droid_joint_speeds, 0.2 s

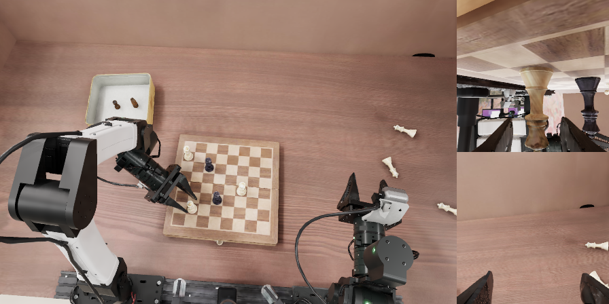R joints -10 3 1 -2 -4 3, 247 -284 178, 99 -12 -8, -13 -99 -7, 57. L joints -5 109 58 -70 49 -51, 203 108 71, -39 -73 -57, 88 -48 1, 35. Camera 2 -6 809, 42 3 -90, 7 -100 0

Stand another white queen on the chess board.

[-0.60, 0.95, 0.08, 0.67, -0.73, -0.35, 0.63, 0.00, 0.00, 0.00, 0.00, 0.00, 0.00, 0.63]
